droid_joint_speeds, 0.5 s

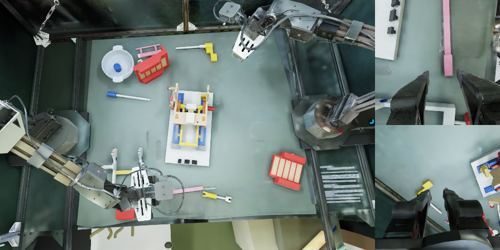R joints -36 -6 18 0 63 3, 211 -166 175, 14 20 -97, -80 61 1, 16. L joints -40 8 29 31 39 -67, -204 120 58, 6 -43 -90, -99 -10 -2, 39. Camera -204 20 861, 26 -1 -97, -6 -100 -1

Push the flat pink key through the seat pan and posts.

[0.01, 0.01, -0.01, 0.00, 0.00, 0.00, 0.75, -0.08, -0.01, 0.06, 0.08, -0.06, -0.13, 0.36]
